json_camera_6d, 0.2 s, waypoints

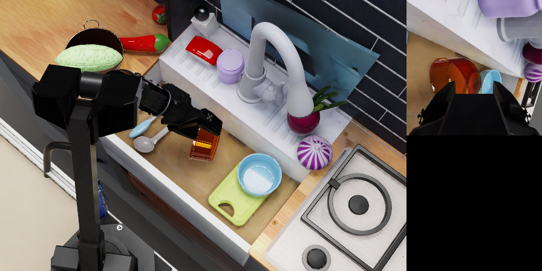R 1 -11 924, 70 39 60, 69 -11 -72, 52. Camera 861, 0 -35 -94
{"arm": {"position": [0.001, -0.011, 0.924], "rotation": [0.215, -0.913, 0.348, 0.685, -0.114, -0.720], "gripper": 0.052}}

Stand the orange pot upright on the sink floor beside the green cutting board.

{"arm": {"position": [0.008, -0.007, 0.928], "rotation": [0.230, -0.908, 0.349, 0.689, -0.101, -0.718], "gripper": 0.030}}
